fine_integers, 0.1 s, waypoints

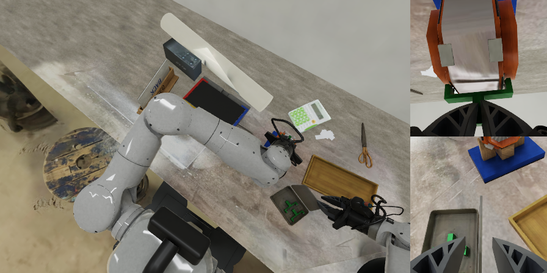R 404 -342 118, 11 72 -69, 91 -36 -22, 25. L 523 -121 163, 74 -9 -67, 15 99 3, 10. Camera 119 -26 954, 28 20 -94, 57 -82 0
40354,-34245,11795,-20757,-12774,-6836,2507,52317,-12083,16309,1955,22916,-413,995

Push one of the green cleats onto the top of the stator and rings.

40380,-34250,11815,-20816,-12870,-6941,2582,52266,-12100,15447,1997,22964,-620,0
